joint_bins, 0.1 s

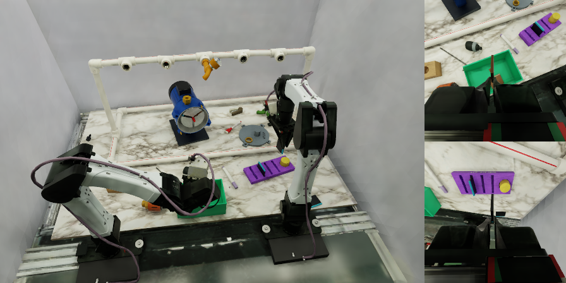R joints -6 99 87 -79 0 -19, 271 -342 166, -1 0 -100, 24 -97 0, 6. L joints -90 83 47 -23 -53 -53, 123 -4 122, 80 -32 -50, -36 -93 2, 6. Camera -425 22 886, 71 -9 -70, -12 -99 0

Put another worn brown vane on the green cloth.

135 120 117 140 126 134 0 128 131 123 136 128 128 0
